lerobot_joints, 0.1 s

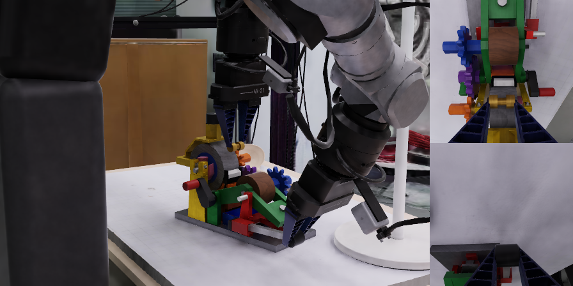R joints -36 -46 54 -74 -87 58 0, 284 -158 37, -12 39 -91, -95 -30 0, 26. L joints -70 29 -74 -98 64 87 78, 288 26 160, -1 1 -100, -96 -29 1, 30. Camera -261 -909 385, 47 86 -21, 88 -48 0
{"right_j1.pos": -36.3, "right_j2.pos": -46.1, "right_j3.pos": 54.3, "right_j4.pos": -74.3, "right_j5.pos": -87.0, "right_j6.pos": 57.6, "right_j7.pos": -0.3, "right_grip.pos": 25, "left_j1.pos": -70.2, "left_j2.pos": 28.9, "left_j3.pos": -73.8, "left_j4.pos": -98.5, "left_j5.pos": 64.2, "left_j6.pos": 87.0, "left_j7.pos": 77.8, "left_grip.pos": 29}

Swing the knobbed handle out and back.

{"right_j1.pos": -35.1, "right_j2.pos": -47.0, "right_j3.pos": 51.0, "right_j4.pos": -72.9, "right_j5.pos": -93.9, "right_j6.pos": 60.1, "right_j7.pos": -6.6, "right_grip.pos": 0, "left_j1.pos": -70.2, "left_j2.pos": 28.9, "left_j3.pos": -73.8, "left_j4.pos": -98.5, "left_j5.pos": 64.2, "left_j6.pos": 87.0, "left_j7.pos": 77.8, "left_grip.pos": 0}
